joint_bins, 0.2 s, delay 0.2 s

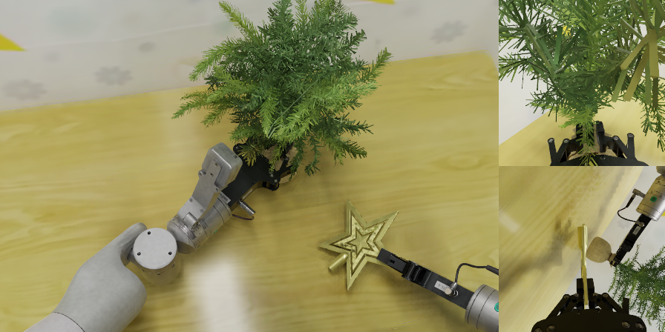R joints -43 38 3 -111 -97 -25 -14, 306 -197 72, 68 60 -43, 1 57 82, 5. L joints -33 20 73 -62 -44 -26 -8, 503 -73 96, 60 -79 -6, -80 -60 0, 17. Camera 116 41 893, 41 -7 -91, -17 -99 0

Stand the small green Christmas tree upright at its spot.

136 133 124 136 117 134 103 0 140 141 126 108 135 127 157 0
